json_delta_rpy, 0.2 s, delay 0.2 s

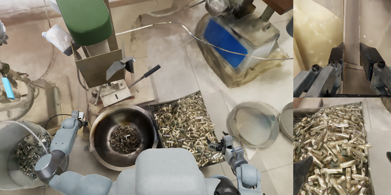R 303 -335 380, 79 21 -58, 25 -97 -1, 101. L 504 484 50, 36 -2 -93, -4 -100 1, 22. Camera 0 46 1542, 42 -1 -91, -3 -100 0

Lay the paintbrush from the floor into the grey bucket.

{"left": {"position": {"x": -2.6, "y": 3.4, "z": 1.4}, "rotation": {"roll": 0.9, "pitch": 0.0, "yaw": 1.4}, "grip": 0.06}}
